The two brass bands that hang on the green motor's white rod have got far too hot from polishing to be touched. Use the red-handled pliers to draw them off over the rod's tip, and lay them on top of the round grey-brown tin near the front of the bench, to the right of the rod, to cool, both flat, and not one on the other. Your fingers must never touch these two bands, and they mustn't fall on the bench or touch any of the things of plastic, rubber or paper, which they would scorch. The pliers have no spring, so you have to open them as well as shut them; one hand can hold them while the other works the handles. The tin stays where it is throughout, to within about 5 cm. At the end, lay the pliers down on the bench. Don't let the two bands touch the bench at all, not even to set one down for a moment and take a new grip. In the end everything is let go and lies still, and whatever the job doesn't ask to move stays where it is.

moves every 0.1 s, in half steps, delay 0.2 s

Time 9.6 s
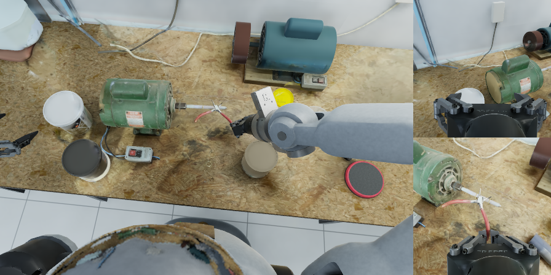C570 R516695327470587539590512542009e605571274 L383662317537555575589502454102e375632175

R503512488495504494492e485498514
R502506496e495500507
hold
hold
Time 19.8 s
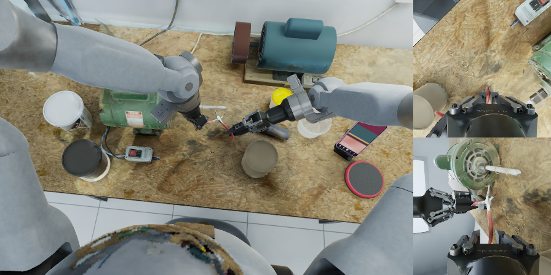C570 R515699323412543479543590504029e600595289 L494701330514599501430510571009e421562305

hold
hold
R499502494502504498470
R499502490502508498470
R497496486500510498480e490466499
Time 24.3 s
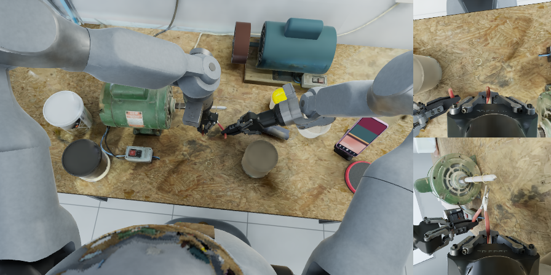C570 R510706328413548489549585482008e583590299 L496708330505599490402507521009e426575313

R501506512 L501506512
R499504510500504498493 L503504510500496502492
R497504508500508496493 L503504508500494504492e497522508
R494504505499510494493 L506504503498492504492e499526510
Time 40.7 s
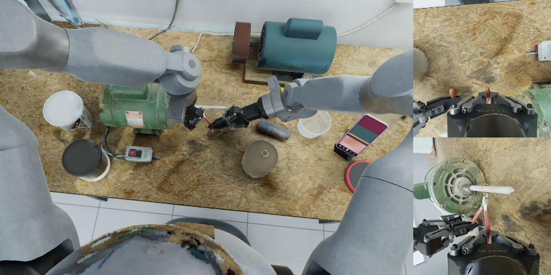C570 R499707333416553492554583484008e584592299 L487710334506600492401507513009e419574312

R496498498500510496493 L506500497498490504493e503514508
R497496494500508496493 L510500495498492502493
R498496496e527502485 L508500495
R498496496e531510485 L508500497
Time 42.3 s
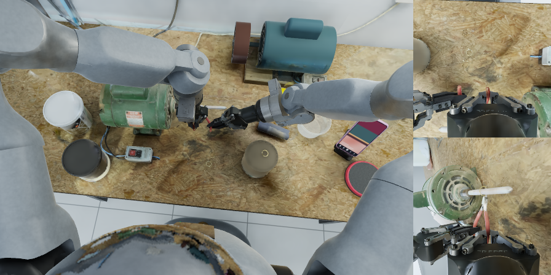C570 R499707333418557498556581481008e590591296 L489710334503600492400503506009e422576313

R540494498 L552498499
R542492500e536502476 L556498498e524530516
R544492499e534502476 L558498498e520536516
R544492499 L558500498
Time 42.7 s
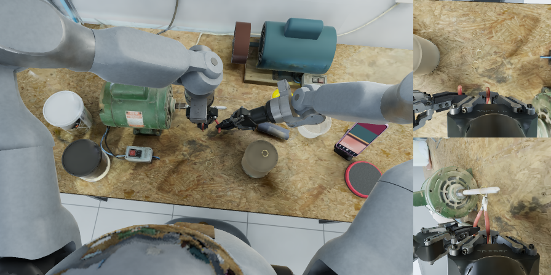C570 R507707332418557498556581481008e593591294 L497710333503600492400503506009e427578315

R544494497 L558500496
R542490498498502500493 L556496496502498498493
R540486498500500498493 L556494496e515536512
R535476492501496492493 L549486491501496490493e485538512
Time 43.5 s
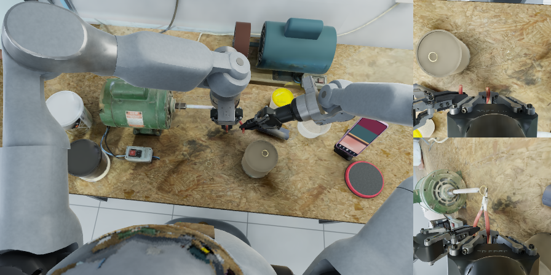C570 R526703330424565495565574483008e597580286 L516706330513599494401513500009e428587318

R508442459503484470493 L525456453502488466493e416510487
R509456447501484468493e411394477 L528468443500488466493
R512466442501484468492e403402478 L532476438500488466493
R517482432501484468493 L537490430502488466493
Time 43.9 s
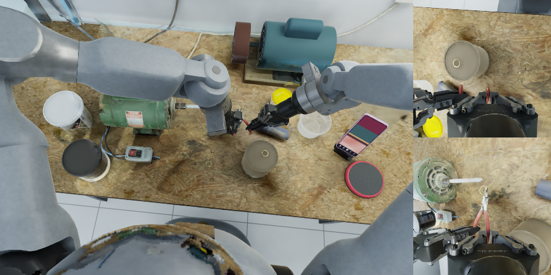C570 R528694325439579491580560491008e588563282 L520699324533594498406533491009e415588316

R519490428501486470492 L539498426502488466493
R507496449498492484492 L523498447500496480493
R507498449498492482492 L523500449500496480493
R516502442500490476492 L534502444503490472493
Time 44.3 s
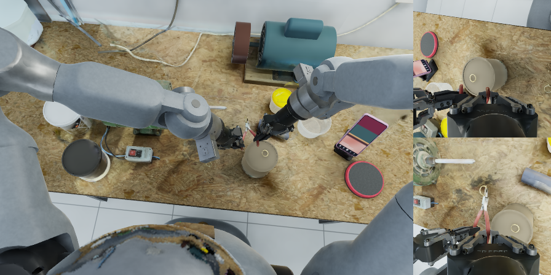C570 R533691314460591487591541501008e573548277 L526698313553585504417552483009e405595314

R509502447498490482492e482478480 L525502449500494478493
R509502447498492482492e494482479 L525500447500494480493
R513502448500490480492 L531500453503490476493
R509502449498492484492 L523500451500494480493e515524507
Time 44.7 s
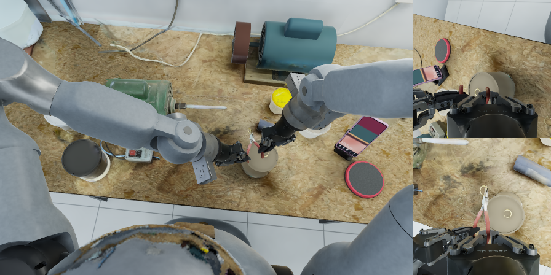C570 R537691305476596487597525507008e565542273 L531699304565575509428566478009e404603315

R505506455499494488492 L520502460500496484493e523510510
R504508461499496490492e519498490 L519504468503496488493
R504510459497496490492e535504492 L516504464501498488493
R501506470497498494492 L513500472501500490493
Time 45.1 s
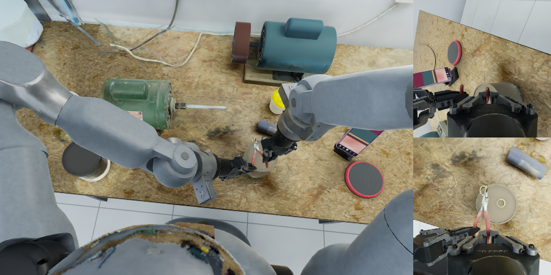C570 R539692298487598486598514512008e562540270 L535701297572568513436573475009e406608316

R497508474 L510502479501500494493e527492509
R498510478e526510501 L508504483e535480512
R496510480498500500493e536512502 L507502485502502496493
R496508482 L505502487
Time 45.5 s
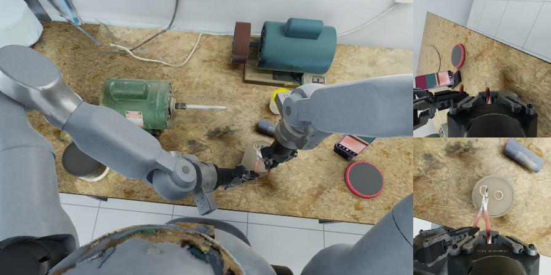C570 R541694294493599486599509514008e566540270 L537702293575564515440576474009e409612318

R496508482 L507500489e527486507
R496508484 L507500489e535478508
R496508484498500500492 L507500491502500498493
R497506486e524510502 L507500491
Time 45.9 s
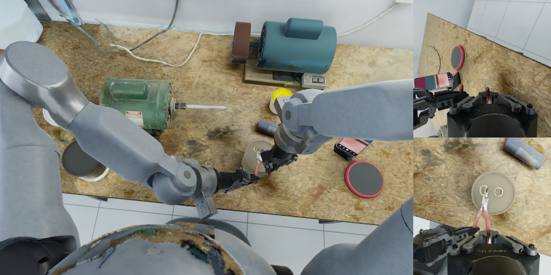C570 R541695292493599486599509515008e570542270 L537704291576563515441576474009e414610319

R497504486e524510500 L505496491e519490504
R495502488 L504494496e514484503
R493500493 L504494498
R493500493 L504494498
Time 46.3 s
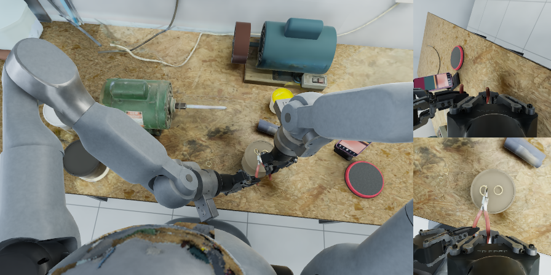C570 R541696291494599486599508515008e573543270 L537705290576563515441577474009e417609320

R495500492 L504494498
R495500492 L504494498
R495500492 L504494498
R493500493 L504494498
R493506493 L502502498
R495510494 L498510498
R495512494 L496514496
R495512494 L496518496e524488503
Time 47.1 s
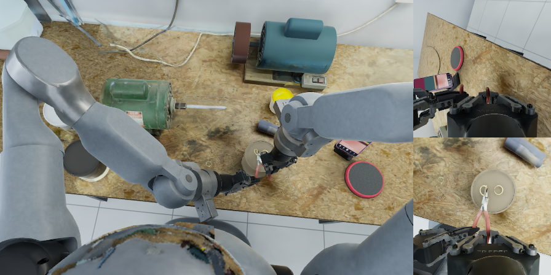C570 R541697291494599485598508515008e573544271 L537705289576563515442577474009e419608320

R498512496e519516510 L494520499e531482505
R498512498e523516510 L490522499502502502493
R498508500496500502492 L488524501506504499493
R500504502494498503492 L486526499510508499493
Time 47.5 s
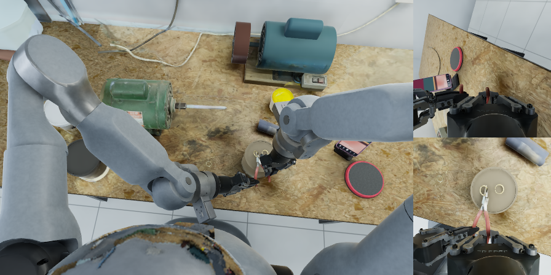C570 R541699290494599485598508515008e574545273 L537707289577562515443578475009e422607320

R502500504494496503492 L486526499512510501493e528490503
R504498504492496501492 L484526502514510503493e532488503
R503496506494496501492 L484524504514510503493
R503496508494496503492 L484524504514510503493
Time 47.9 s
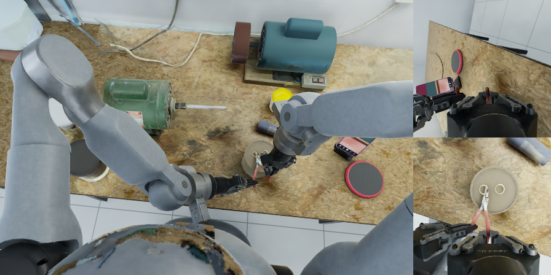C570 R542700290494598480598510518008e576548274 L536710289580557515444582488009e425606321

R502496502 L486522499510506503493
R500498498e482492502 L487518495506502503493
R501498490e476486498 L491516487
R503496486 L494514483
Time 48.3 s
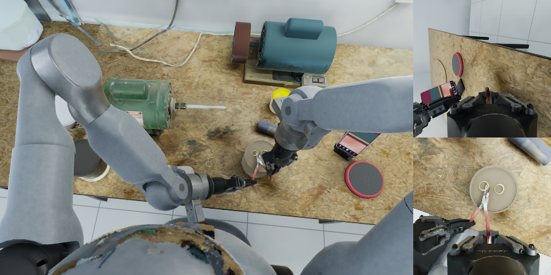C570 R543699291493597477597511520008e576548275 L536711290582555516445583498009e429605321

R503496488 L494514484
R501498490 L491514487e512500501
R499498492 L489514487e532486501
R499498490e490492497 L491514487e564472497
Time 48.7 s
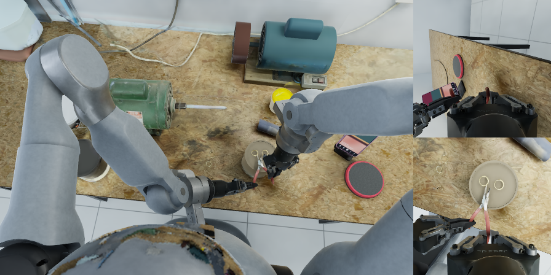C570 R543699288494597477597511520008e574546275 L537711287582555515445583498009e435604321

R499498490e487492495 L491514487e548482495
R499496492 L491514489e518496498
R498496498 L489514495e498504500
R496498502 L488514499e486508503
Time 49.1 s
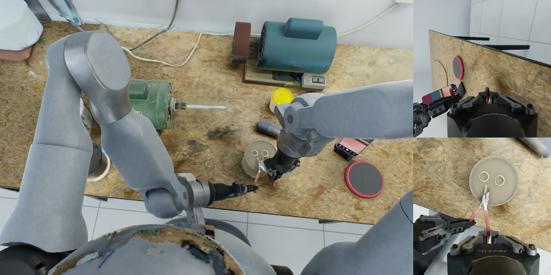C570 R544699286494597477597511520008e573546274 L537711285582555516445583498009e445599321

R496498504 L488514499e484508504
R496498502 L488514499e486508503
R496498502 L488514499e484508504
R496498502 L488514499e482510504
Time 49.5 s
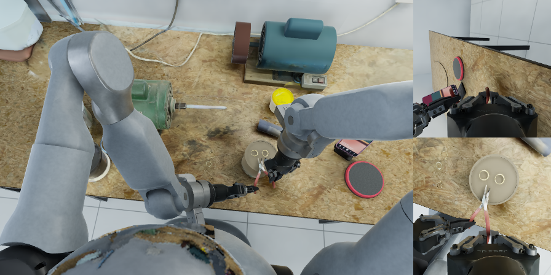C570 R544699286494597477597511520008e573545274 L537711285582555516445583498009e446599320

R496498502 L490512499e482508504
R498498502 L492510499e482508504
L494508499e482508504
L494508501e482508504
L494506501e482508504
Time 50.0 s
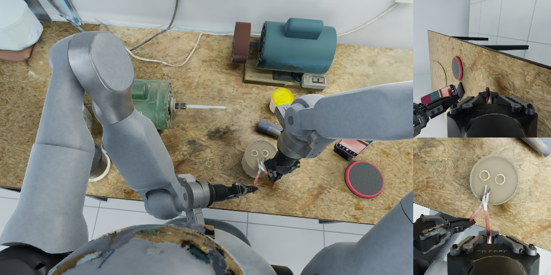C570 R544699286493597477597512519008e573545274 L536711285582555516444583498009e446599320

L496504500e484508504
L498504500e486508501
L498504500e486508501
Le486508501
Le486506501
Le486506501
R498486502 L500484500494496501493
R496472504502502500493 L500466502488492501493
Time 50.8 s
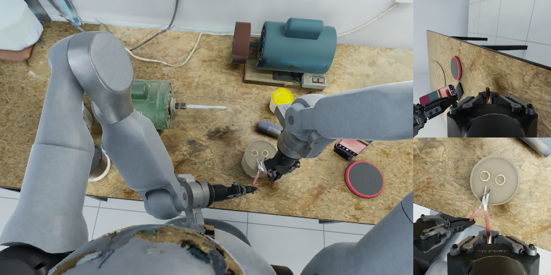C570 R543699286493597477597512519008e573545273 L536712285581556516444583498009e445599320

R493464509506504499492 L503450506484490504493
R493464507506504497493 L505446506482488504492e435464497
R496480502 L504462504490492501492e450488499
R498494500 L504482502
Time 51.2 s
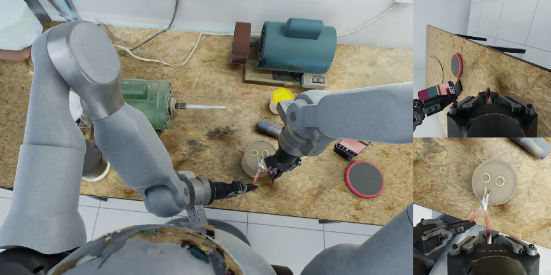C570 R542693287492598480598511517008e572542269 L536706285579560515442580487009e441593320

L506492499
L506492501
L504492502
L504492502
L504492502
L504494502
L504494502
L504494502
L504494502
L504496502
hold
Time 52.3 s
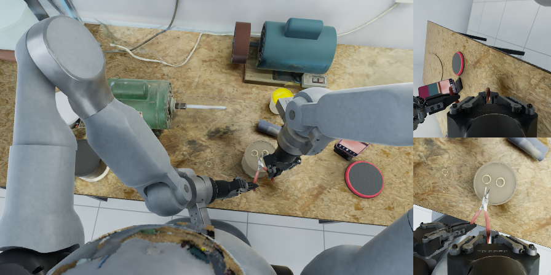C570 R542692288493598480598510517008e571540267 L536703285578561515442579483009e435592320

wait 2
R502496500500500500529
R502492500500500500529
R501464508500500502523
R499438514500500502507 L498504498
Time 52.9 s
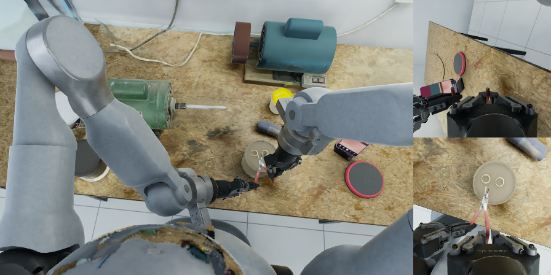C570 R542691287494598480598510517020e569539266 L536703286578560515442580483009e435592320

R502450520 L498502498e488510501
R515480512503500494500 L471508511501504512493e483472494
R502496504 L444512524502506524493
R496498502e512500497 L450508525506506519493
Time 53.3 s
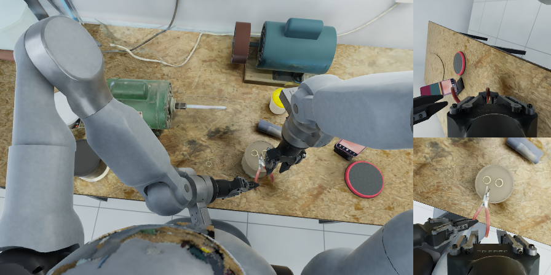C570 R543683289494598480598510518035e554533261 L534704286577563514439578484009e434589319

R496498502e512500497 L450508523506506519493
R494498503 L436514523505506528493
R494498501 L452508523504506522493e476460482
R494498501 L452508521504506520493e472470485
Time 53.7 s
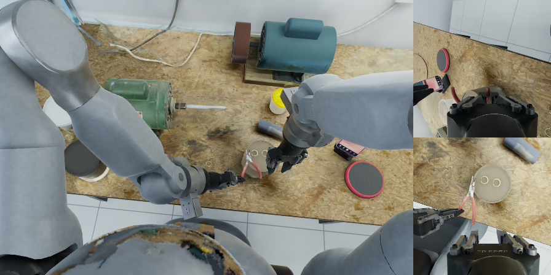C570 R543683289494598480598509518035e554533260 L525705291568572514428569488009e433579315

R496498502 L440510526504506524493
L450508525504504522493
Re510500499 L450510523504506522493e484474484
Re510500499 L441514528505508526493e478478484
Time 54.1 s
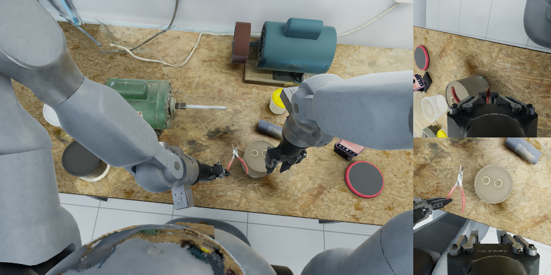C570 R543683289493598480598510518035e554533260 L514707296556582514418557494009e430570311

Re510500499 L455508527504504520493
Re510500499 L452510525504504522493
Re510500499 L436518523505506528493e495488492
Re510500499 L450514521504506520493e480504500
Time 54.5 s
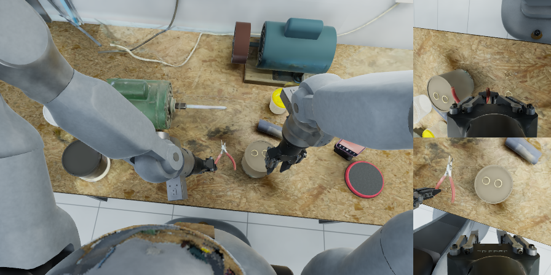C570 R543683289493598480598510518035e554533260 L503709300541590513409541499009e428565308

Re510500499 L455518513504504518493
Re510500499 L441528512505506526493
Re512500499 L451524509504506522493e499516510
Re512500499 L451524511504506522493e490526515
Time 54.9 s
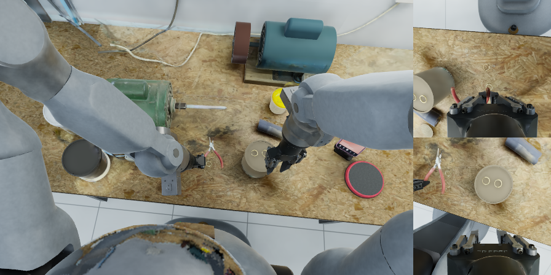C570 R543683289493598480598510518035e553533260 L493713304528595515404528503009e428564307

Re512500499 L444532504503506526493
Re512500499 L454528503504506520493
Re512500499 L452532505504504520493e502538522
Re512500499 L446538504502504524493e495550527
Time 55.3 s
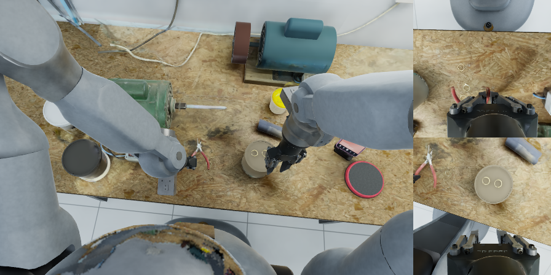C570 R543683289493598480598510518035e553533260 L483718305513598517401512509009e431567309

Re512500499 L466528500502504516493
Re512500499 L478526502503504510493
Re512500499 L474530501501502510493e486546520
Re512500499 L474530499501502510493e472554523
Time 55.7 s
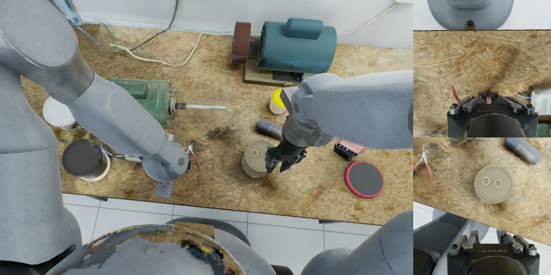C570 R543683289493598480598510518035e553533260 L475724306501598520401499512009e432574313

Re512500499 L488520499
Re512500499 L494516497
Re512500499 L494516499e475536511
Re512500499 L492518499e467542511
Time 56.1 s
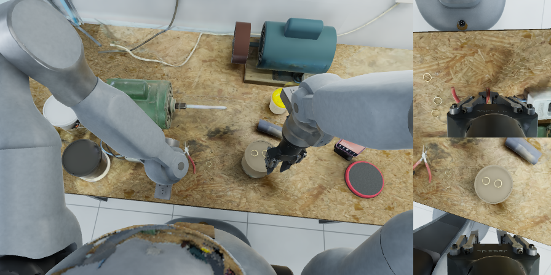C570 R543683289493598480598510518035e553533260 L472729306498598520401495513009e430581316

Re512500499 L496516496
Re512500499 L498512498
Re512500499 L496510498500500502493
Re512500499 L494512499e475534507
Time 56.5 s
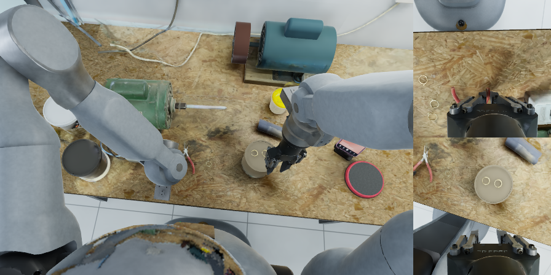C570 R543683289493598480598510518035e553533260 L471731306498598520401495513009e426586318

Re512500499 L494512499e469540507
Re512500499 L498510496
Re512500499
Re512500499
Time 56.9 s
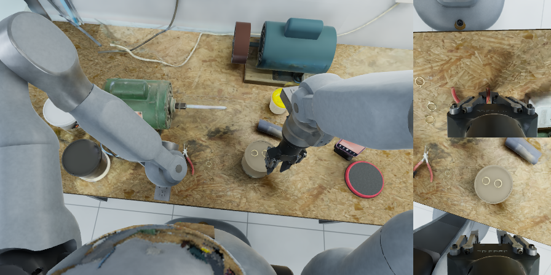C570 R543683289493598480598510518035e553533260 L471733306497598520401494513009e424590318

Re512500499
Re512500499
Re512500499
L498500498500500502520
L498500498500500502520
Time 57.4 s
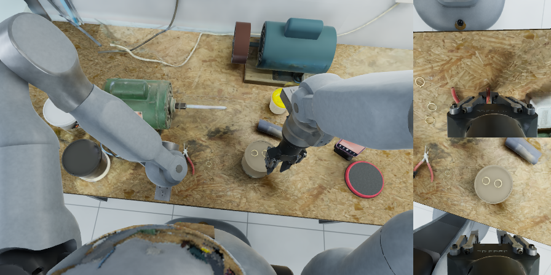C570 R543683289493598480598510518035e553533260 L471733306497598520401494513009e424591318

L500500500500500500516
L500500500500500500505
L500500500
hold
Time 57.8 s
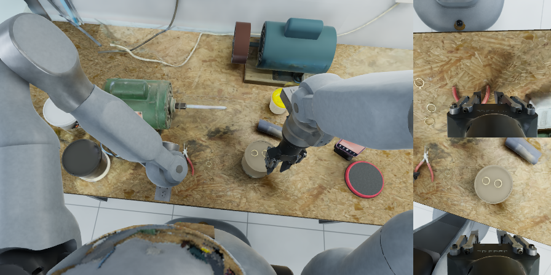C570 R543683289493598480598510518035e553533260 L471733306496598520401494513026e423590318

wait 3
L501456506
L501414512
L506392523
L504394522
L504436516
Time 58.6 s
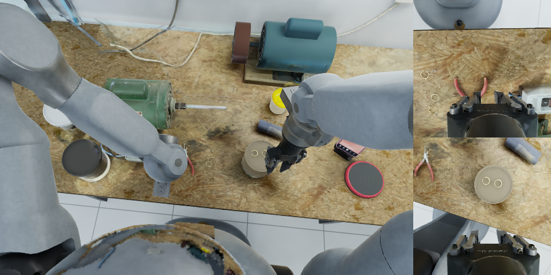C570 R543683289493598480598510518035e553533260 L470723307496598520401493513027e420583315

L503478506
L498500496
hold
hold
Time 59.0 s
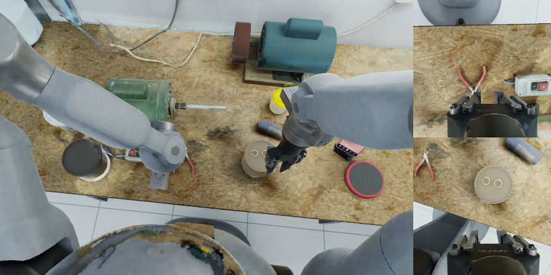C570 R543683289493598480598510518035e553533260 L471712310496598520401494513027e414574310

hold
hold
hold
hold
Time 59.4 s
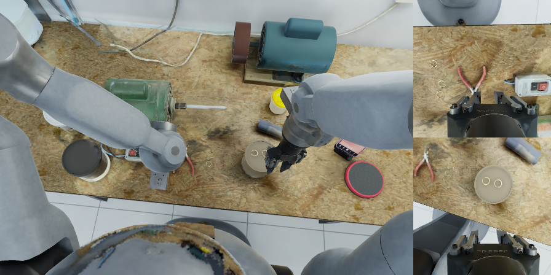C570 R543683289493598480598510518035e553533260 L471712310496598520401494513027e414574310

hold
hold
hold
hold
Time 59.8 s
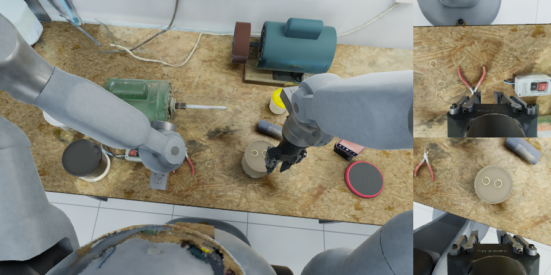C570 R543683289493598480598510518035e553533260 L471712310496598520401493513027e414574310

hold
hold
hold
hold
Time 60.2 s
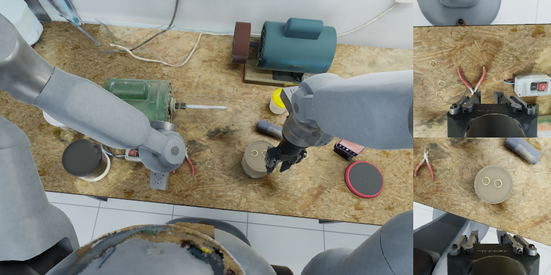C570 R543683289493598480598510518035e553533260 L471712310496598520401493513027e414574310

done
